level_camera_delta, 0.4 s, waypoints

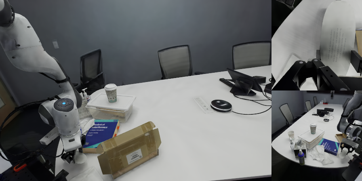R -367 585 469, -21 97 9, 34 -2 94, 56. Camera 644, -5 46 89, 99 11 0

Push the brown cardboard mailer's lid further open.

R594412542500455500460
